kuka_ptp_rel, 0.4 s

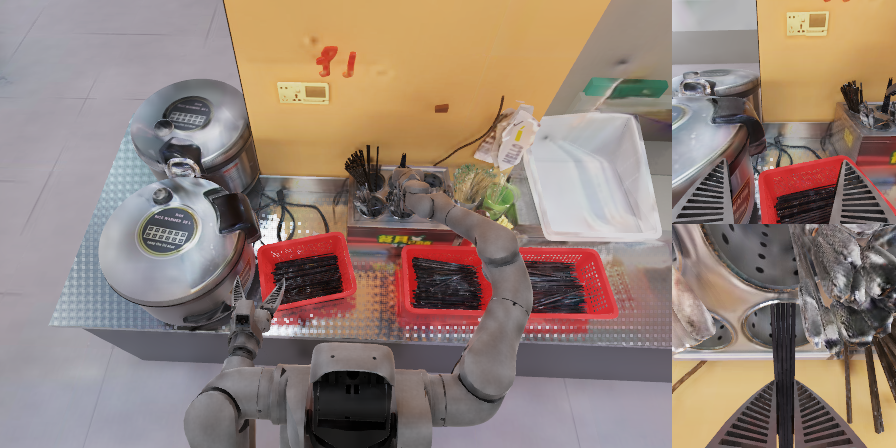R joints 35 -30 -117 -67 -61 3 31, 828 -183 290, 79 0 -61, 0 100 0, 15. L joints 126 -17 -6 -164 6 17 -20, 341 258 380, 93 -1 -36, -1 -100 -2, 119. Camera -102 16 1478, 50 3 -86, 4 -100 -1

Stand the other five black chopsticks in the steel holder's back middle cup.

R: PTP_REL {A1 0.14, A2 0.28, A3 -0.02, A4 0.72, A5 0.04, A6 0.89, A7 -0.47}
R: GRIP(35.7)
